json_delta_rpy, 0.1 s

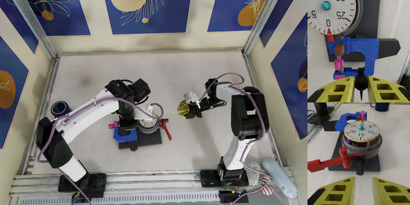R 274 -128 124, -12 93 -35, 99 13 -1, 17. L 198 90 177, 2 -1 -100, -99 -11 -2, 13. Camera -175 -7 977, 51 0 -86, -3 -100 -1

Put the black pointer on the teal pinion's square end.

{"right": {"grip": 0.18}, "left": {"position": {"x": 8.2, "y": -10.7, "z": -0.3}, "rotation": {"roll": 0.1, "pitch": 0.0, "yaw": 1.1}, "grip": 0.00}}
